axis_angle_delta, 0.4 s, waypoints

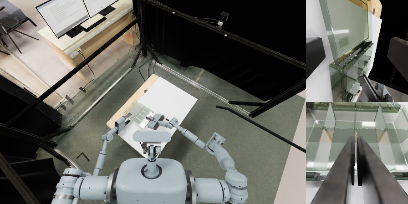R 541 61 44, 44 64 -63, 83 -56 0, 2. L 542 236 59, 74 -51 -44, 40 -19 90, 88. Camera 61 -11 1350, 45 1 -89, 2 -100 -1

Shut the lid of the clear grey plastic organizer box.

right position: 0.0 0.0 -0.1; rotation: -0.78 0.59 0.21 0.3; gripper: 0.0
left position: 1.3 -0.8 0.0; rotation: -0.04 -0.93 -0.37 0.3
